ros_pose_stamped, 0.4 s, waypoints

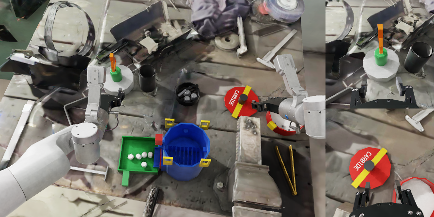R 649 -150 90, 56 24 -79, 39 -92 0, 48. L 600 325 103, 86 9 -50, 10 -99 0, 58. Camera 169 87 879, 46 7 -89, 16 -99 0
right_pose: {position: {x: 0.6487, y: -0.1499, z: 0.0905}, orientation: {x: -0.928, y: -0.187, z: -0.314, w: 0.065}}
right_gripper: {position: 0.0480}
left_pose: {position: {x: 0.6002, y: 0.3249, z: 0.1035}, orientation: {x: -0.866, y: -0.045, z: -0.497, w: 0.027}}
left_gripper: {position: 0.0579}

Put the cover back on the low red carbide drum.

right_pose: {position: {x: 0.6707, y: -0.1090, z: 0.0818}, orientation: {x: -0.931, y: -0.206, z: -0.295, w: 0.066}}
right_gripper: {position: 0.0484}
left_pose: {position: {x: 0.6002, y: 0.3250, z: 0.1035}, orientation: {x: -0.866, y: -0.044, z: -0.497, w: 0.027}}
left_gripper: {position: 0.0578}
